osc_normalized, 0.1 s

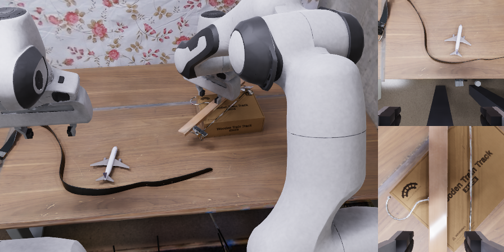R 644 -164 133, -2 -1 -100, -70 -72 2, 50. L 334 243 314, 2 0 -100, -2 -100 0, 78. Camera -263 -1 875, 72 -8 -69, -10 -99 0

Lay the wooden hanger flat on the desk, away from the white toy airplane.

[-0.001, 0.002, -0.034, 0.000, 0.000, 0.000, -0.29, 0.000, 0.000, 0.000, 0.000, 0.000, 0.000, -1.00]
